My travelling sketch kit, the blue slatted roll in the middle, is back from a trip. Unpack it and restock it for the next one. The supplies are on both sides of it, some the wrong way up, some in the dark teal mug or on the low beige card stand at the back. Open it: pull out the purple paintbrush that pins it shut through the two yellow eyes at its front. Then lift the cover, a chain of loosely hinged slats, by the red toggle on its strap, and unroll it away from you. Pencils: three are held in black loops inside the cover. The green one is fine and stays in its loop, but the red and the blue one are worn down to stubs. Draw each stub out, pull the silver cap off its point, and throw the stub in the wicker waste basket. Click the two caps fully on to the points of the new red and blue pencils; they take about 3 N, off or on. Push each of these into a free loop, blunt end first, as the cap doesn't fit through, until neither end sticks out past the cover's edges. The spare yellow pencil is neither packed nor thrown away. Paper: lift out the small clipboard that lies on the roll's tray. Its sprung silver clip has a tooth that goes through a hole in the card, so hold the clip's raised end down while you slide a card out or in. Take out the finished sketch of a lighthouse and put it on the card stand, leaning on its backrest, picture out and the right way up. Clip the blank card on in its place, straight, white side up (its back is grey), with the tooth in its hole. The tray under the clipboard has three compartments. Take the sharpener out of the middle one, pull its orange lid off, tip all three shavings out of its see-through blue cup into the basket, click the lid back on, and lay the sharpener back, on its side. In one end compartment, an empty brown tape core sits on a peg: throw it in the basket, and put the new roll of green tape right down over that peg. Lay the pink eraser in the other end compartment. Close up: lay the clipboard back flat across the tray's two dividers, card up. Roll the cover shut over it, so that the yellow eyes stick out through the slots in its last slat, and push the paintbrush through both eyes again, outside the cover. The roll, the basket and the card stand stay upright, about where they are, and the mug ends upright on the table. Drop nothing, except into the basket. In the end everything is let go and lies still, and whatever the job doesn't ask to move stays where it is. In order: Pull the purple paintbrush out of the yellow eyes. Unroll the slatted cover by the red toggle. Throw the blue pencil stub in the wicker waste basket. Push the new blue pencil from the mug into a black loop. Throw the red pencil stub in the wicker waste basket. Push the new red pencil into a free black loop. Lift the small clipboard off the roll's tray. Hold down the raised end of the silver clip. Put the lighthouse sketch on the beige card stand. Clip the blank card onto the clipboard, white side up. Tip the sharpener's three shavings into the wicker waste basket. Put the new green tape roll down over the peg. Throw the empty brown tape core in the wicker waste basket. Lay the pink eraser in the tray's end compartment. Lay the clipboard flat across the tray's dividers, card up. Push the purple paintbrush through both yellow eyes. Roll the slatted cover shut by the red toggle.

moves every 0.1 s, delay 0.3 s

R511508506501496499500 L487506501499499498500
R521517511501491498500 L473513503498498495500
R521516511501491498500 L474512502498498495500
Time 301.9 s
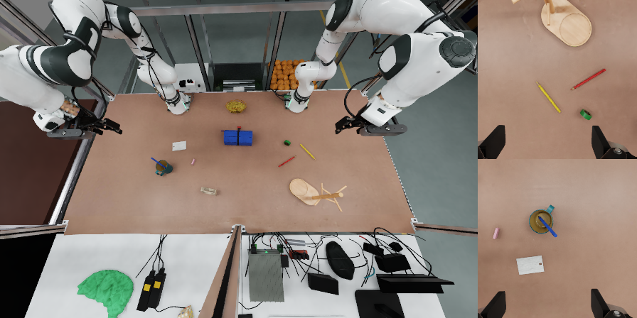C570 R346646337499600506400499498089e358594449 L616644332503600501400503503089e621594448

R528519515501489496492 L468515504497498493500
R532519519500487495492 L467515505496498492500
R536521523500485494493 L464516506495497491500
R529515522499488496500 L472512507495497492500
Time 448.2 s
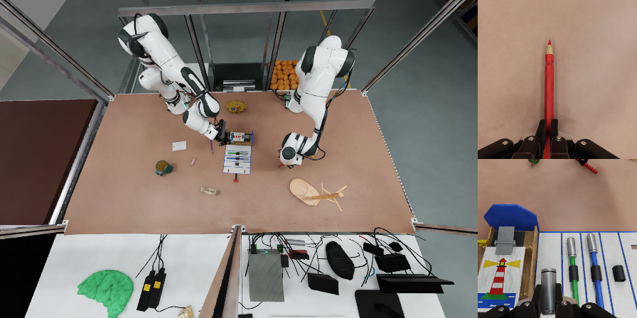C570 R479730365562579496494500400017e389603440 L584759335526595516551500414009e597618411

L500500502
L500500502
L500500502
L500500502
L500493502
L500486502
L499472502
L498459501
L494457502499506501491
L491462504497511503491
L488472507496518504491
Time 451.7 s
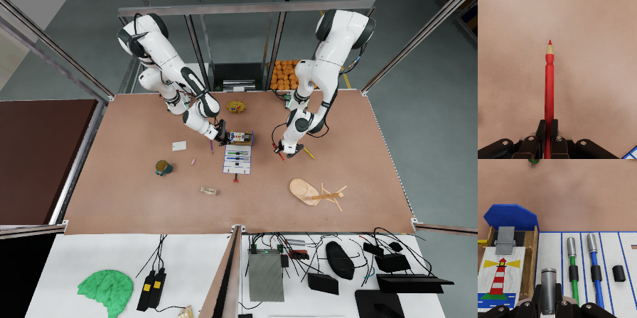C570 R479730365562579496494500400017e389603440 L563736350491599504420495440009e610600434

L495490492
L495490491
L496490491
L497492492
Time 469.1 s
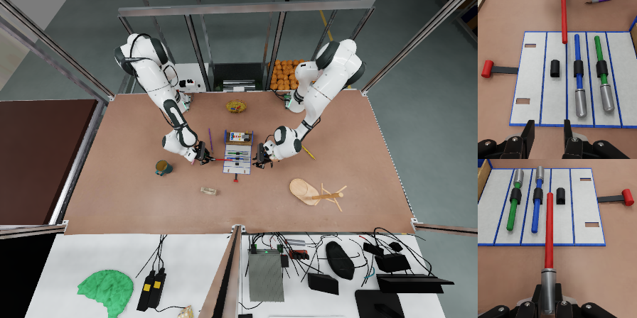C570 R444750339562578497495500400017e385612420 L519740330442582503507501600034e612618407

R504515485 L502497502
R504514486 L502498502
R503513488 L502498502
R502511491 L503498502
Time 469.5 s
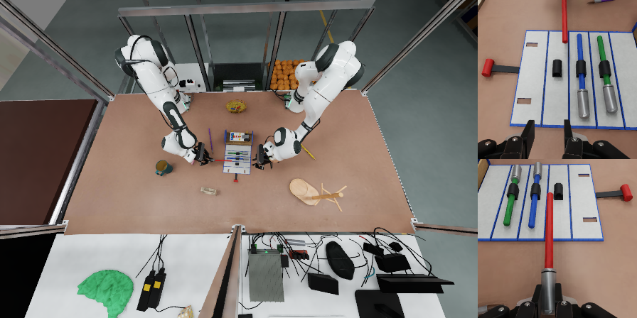C570 R443751338563578497495501400017e385614418 L518741330442582504506499600034e611620406

R500507494 L502497502
R500503497 L502497502
L502497502
R500496502 L502498502
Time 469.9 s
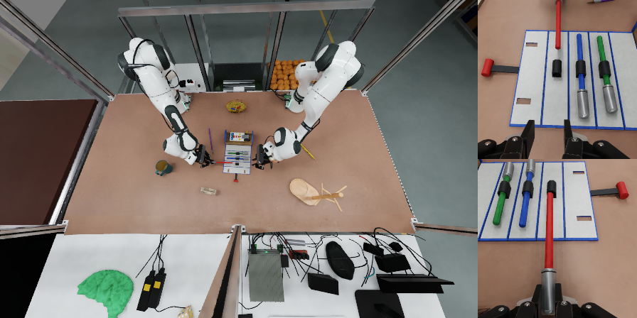C570 R444755335563578497494500400017e386616416 L518741330442582504506499600034e611620406

R500496503 L502500502
R500496503 L502501503
R500496503 L502502503
R500496503 L502501503
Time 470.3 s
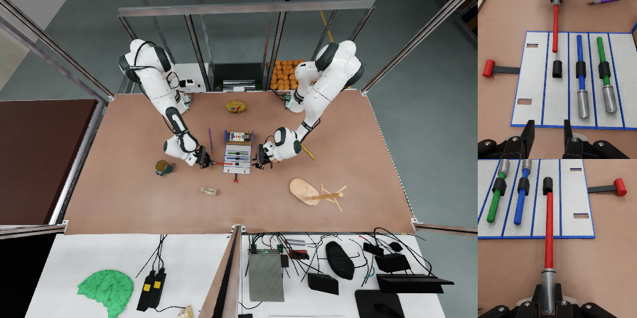C570 R444756334563578496494500400017e387617415 L519740330442582504506500600034e611619406

R500496503 L501501502
R499496503
R499496503
R499497503
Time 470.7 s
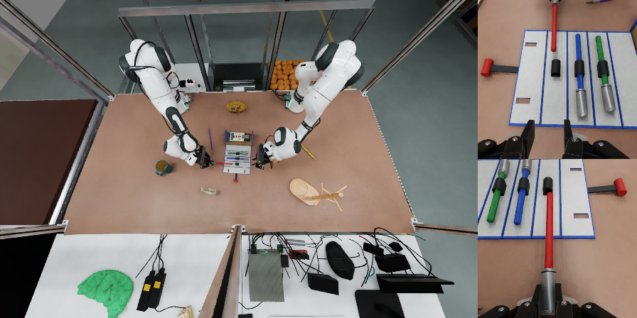C570 R444756334563578496494500400017e387617415 L519740330443582504506499600034e611619406

R499498504
R498499504
R498500504
R498500503
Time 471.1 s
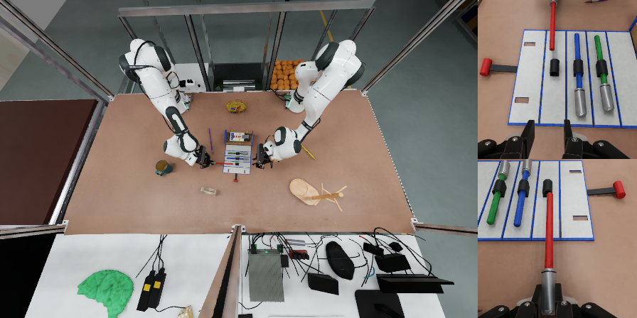C570 R444755334563578496494500400017e387617416 L519740331443582504506499600034e611619406

R499500502
hold
hold
hold
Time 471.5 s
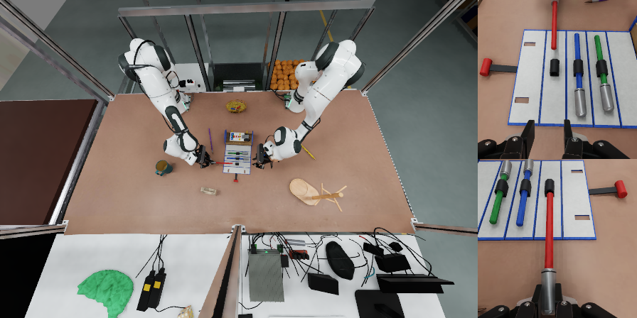C570 R444755335563578496494500400017e387617416 L519740331443582504506499600034e611619406

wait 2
R503503501500501501490
R505505501500501502490
R507507502500502504490
R506507501500503504490
R506507500500503504490
R507507499501502503490
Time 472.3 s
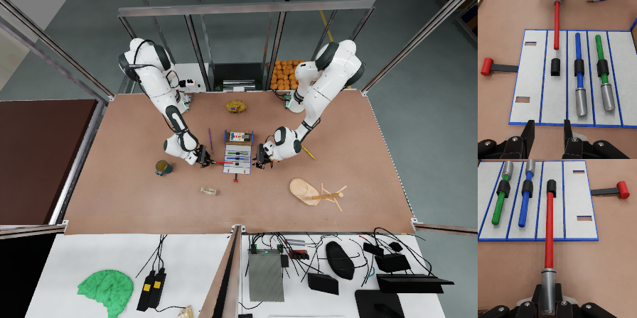C570 R445755336562578497495500400017e387616416 L519740330443582504506500600034e611619406

R506507497501502502490
R504506496
R502506495
R501506494
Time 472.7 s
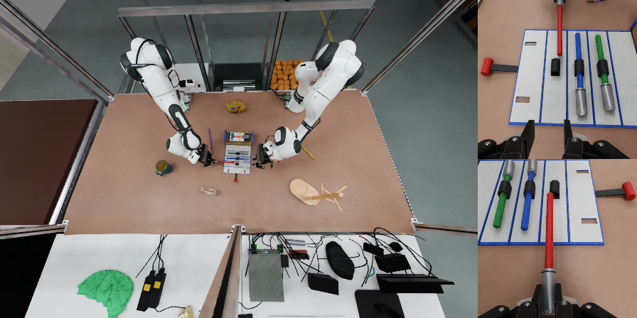C570 R447755337561579497494500400017e388616417 L519740330443582504506500600034e611619406

R501506494
R501506494
R502506495
R502506495
R502506496
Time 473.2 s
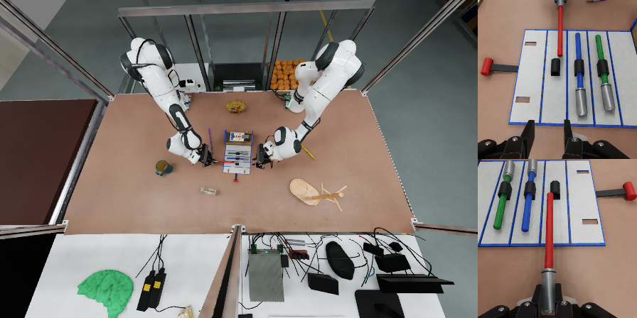C570 R447755337561579496493500400017e389616417 L519740330443582504506500600034e611619406

R501506496
R500505496
R500504497
R500502498
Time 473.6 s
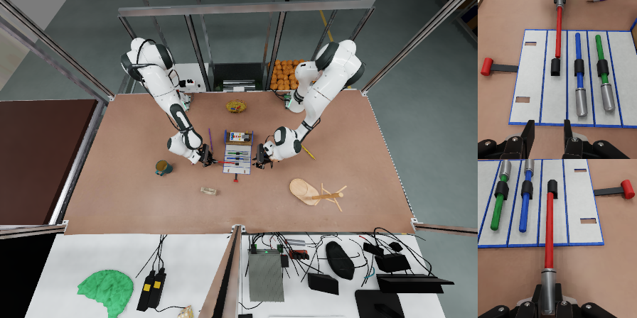C570 R448756337560580496492500400017e389617417 L519740330443582504506500600034e611619406

hold
R499498500
R499498500
R499498501
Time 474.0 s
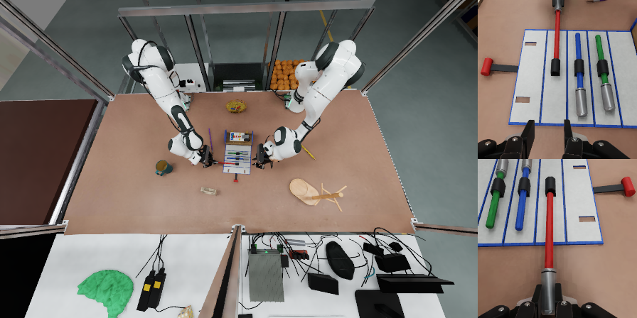C570 R448757336560580496492500400017e390618416 L519740330443582504506500600034e611619406

R499498501
R498498501
R499498501
R499498501
R500498501
R500498502
R500498502
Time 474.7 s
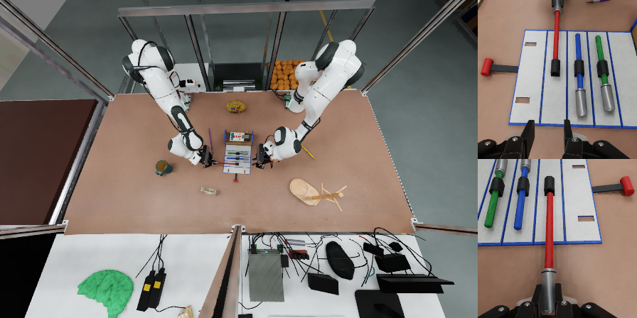C570 R448757335559580496492500400017e389618416 L519740330443582504506500600034e611619406

R500498502
R500498502
R500498502
R500498502
R500498502
R500498502
R500498502
R499498501
R499498501
R499499502
R499499502
R499500502
R499500502
R499500502
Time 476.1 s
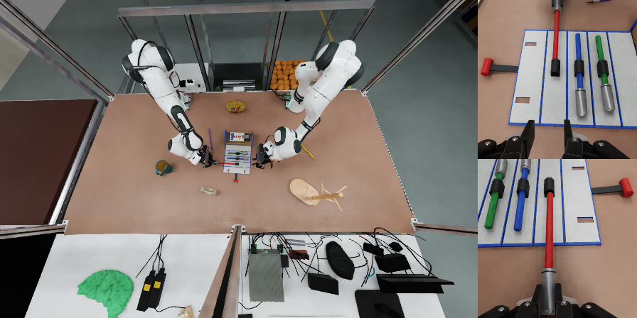C570 R448757336560580496492500400017e389618416 L519740330443582504506499600034e611619406

hold
hold
hold
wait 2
R502500500
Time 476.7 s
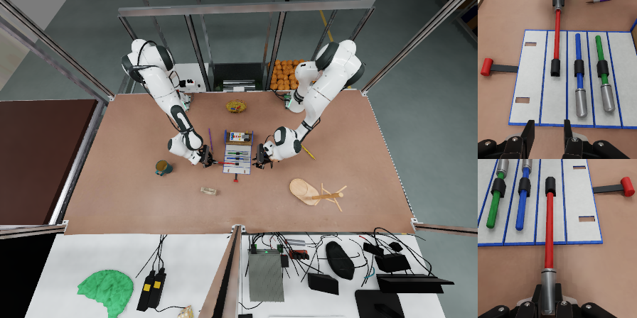C570 R448757336560580496492501400017e389618416 L519740330443582504506499600034e611619406

R504500499
R505501499
R506501499
R506501498
R506501497
R507501497
R508501496
R507501496
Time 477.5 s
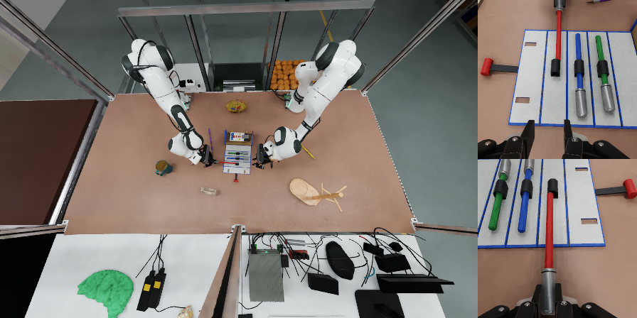C570 R449757337560580496493501400017e389618416 L519740330443582504506499600034e611619406

R507501496
R507501496
R507501496
R507501496
R506501495
R505501495
R503502495
R502503496
R501504497
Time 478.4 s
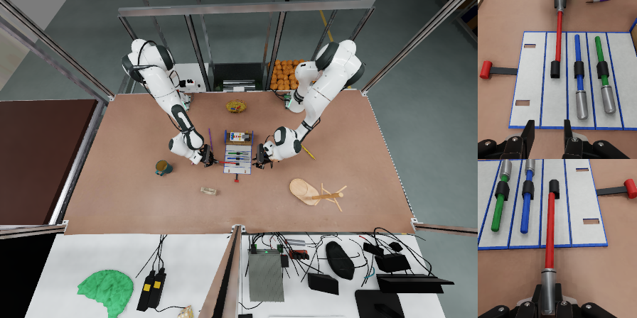C570 R450756337560580497493501400017e389618416 L519740330443582504506500600034e611619406

R500505497
R499505498
R499505498
R499505499
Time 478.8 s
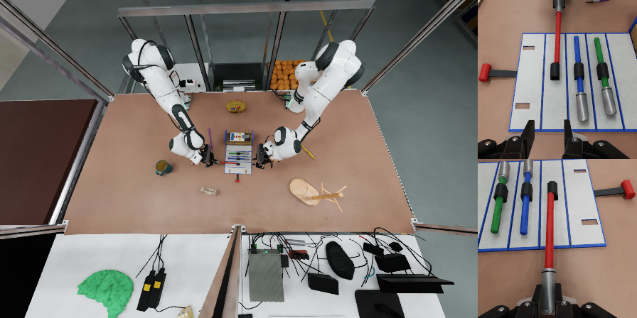C570 R451756336560580496493500400017e390618416 L519740330443582504506500600034e611619406

R499504499
R499502499
hold
hold
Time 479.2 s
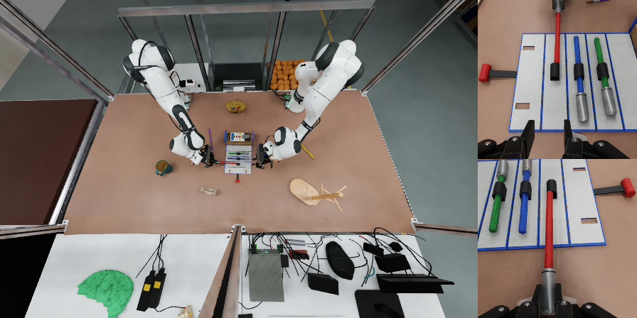C570 R451757336560580496492501400017e390618416 L519740330443582504506500600034e611619406

hold
hold
hold
hold
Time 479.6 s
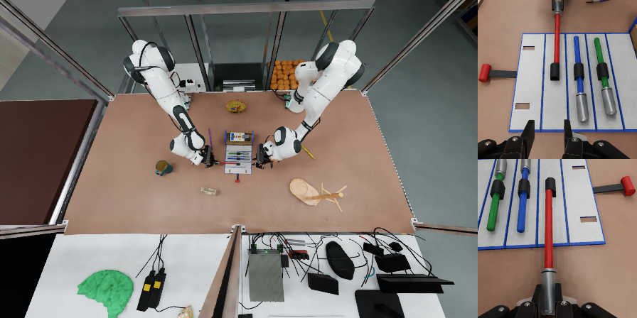C570 R451757335560580496492500400017e390619416 L519740330443582504506500600034e611619406

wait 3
R498499498500499501490
R497499496500498502490
R497499496
R499499497
hold
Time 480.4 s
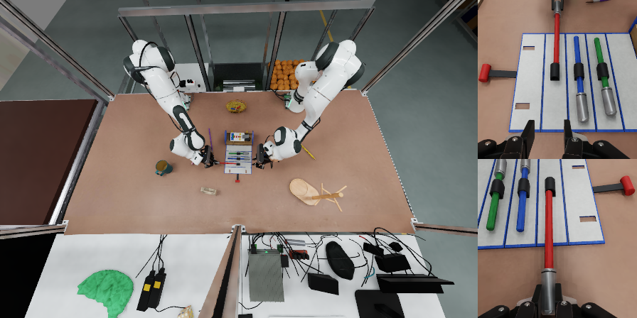C570 R450757335559580496493500400017e390619416 L519740330443582504506500600034e611619406

hold
hold
hold
R503500500
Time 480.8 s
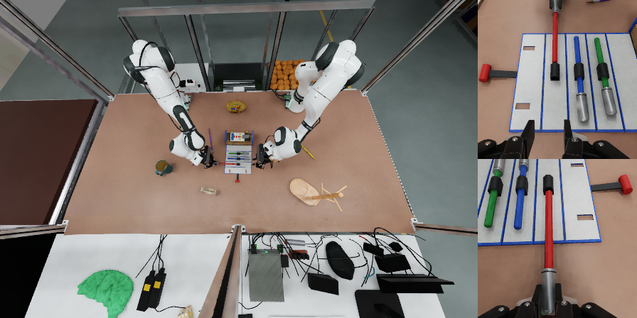C570 R449757334558581496494500400017e390619416 L519740330443582504506500600034e611619406

R504501500
R505501499
R505502499
R505502499
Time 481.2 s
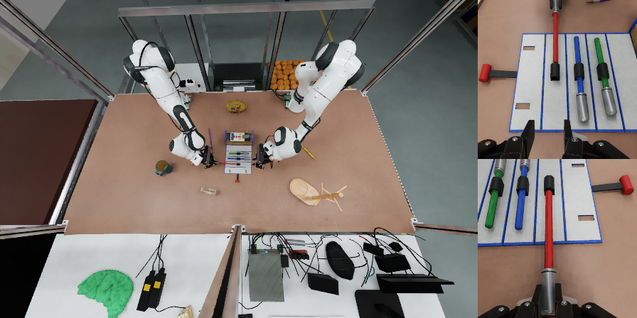C570 R450756334558581497494500400017e391619416 L519740330443582504506500600034e611619406

R505502499
R506501499
R506501499
R506501499
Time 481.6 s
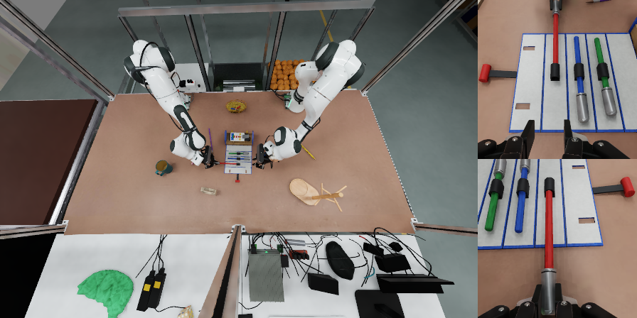C570 R451757334558581497494500400017e391619416 L519740330443582504506500600034e611619406

R504500499
R503500499
hold
hold
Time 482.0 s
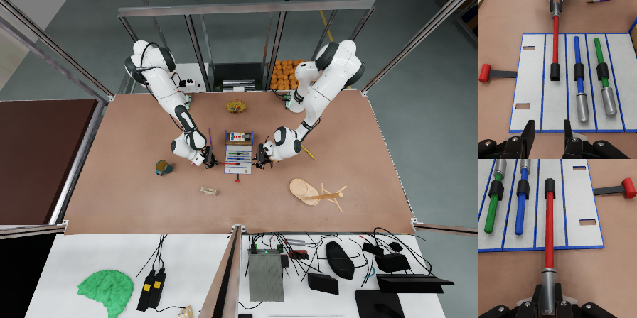C570 R452757335558581497494501400017e391619416 L519740330443582504506500600034e611619406

hold
R504501497 L498497512499500496500
R508503495499501501490 L495495524499500492500
R512503495 L493493538499500488507
R515504495 L495490548499499483507
R515504496 L501488549498498481506
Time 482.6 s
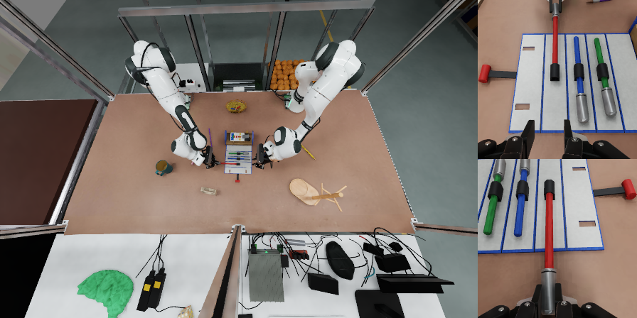C570 R453757334558581497494501400017e392620416 L518740331443582504507500600034e610618408

R517504496499501500490 L506485550497498480504
R519505496 L509484550496497480500
R519505496 L511485547497497481500
R521505495499500500490 L511485547497497481505
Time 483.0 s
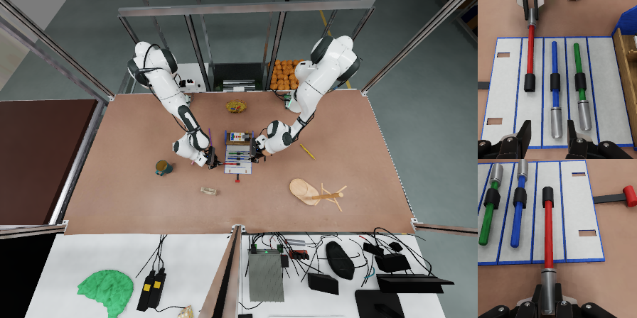C570 R458757333558581497494501400017e394622415 L511739344453588506508498600041e604614414

R523505496 L511485548497497481505
R522504496499500500490 L511486546498498482505
R521504496 L511485546498497482500
R520504497499500500490 L511484546497497482500
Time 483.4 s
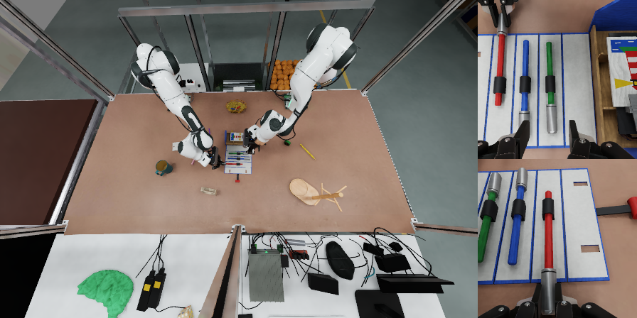C570 R464758333559581498495501400017e396623415 L509737356466594504507499600048e599609423

R518503497 L511485543497497483500
R514503497 L510484544497497483500
R511503497 L510484544497497482500
R508503497 L511484540496497483500
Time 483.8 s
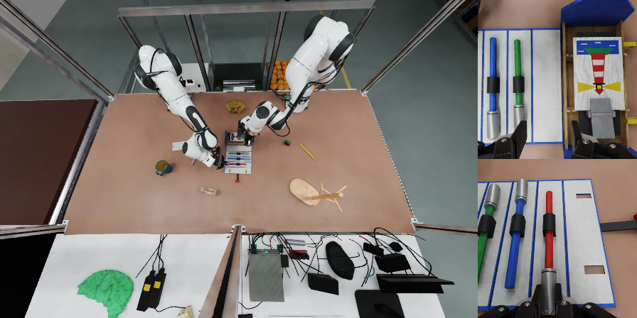C570 R472758333560580498496501400017e398626414 L506734372482598504507498600050e595605432

R507502498 L512486525496497487500
R507501500499500500490 L513488509496497491500
R505501500 L515490497496497494500
R502501499 L516492491496497495500
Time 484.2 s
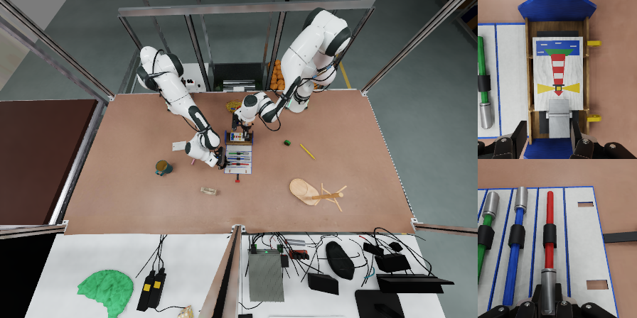C570 R475758333560580498496501400017e400627414 L504732386495600504507497600050e593603437

R500502499 L515492491496497496500
R500502499 L513492493496498496500
R500502499499501500517 L510492496497498497500
R499501499499501500517 L506493500497499498500
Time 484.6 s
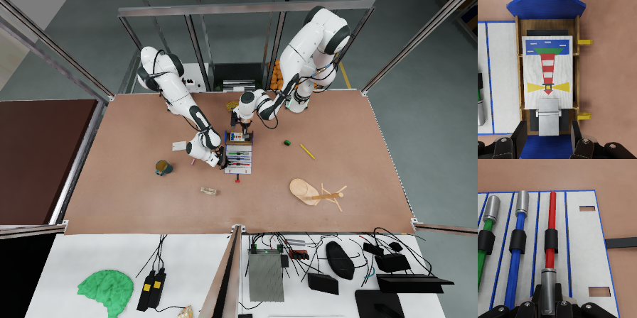C570 R476758333560580499496501400017e400627414 L505732386498600503506497600050e593602438

R499501499500501500517 L503496502
R499501499500500499509 L502499502
L503502502
L503504501
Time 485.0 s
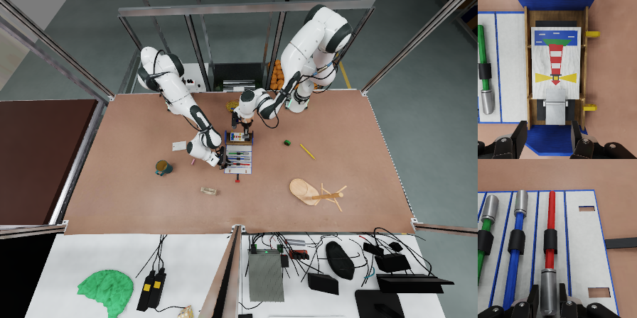C570 R477758333560580497496500400034e400628414 L507729385500600500504500600050e594602440

L503503500
hold
hold
L498500499
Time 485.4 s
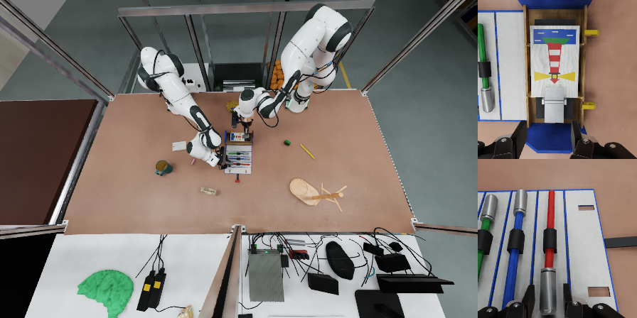C570 R476758333560580497495500400034e400628414 L508730386501600500504500600050e594601440

L498500499
R493487502 L498500499
R486474502
R486473503
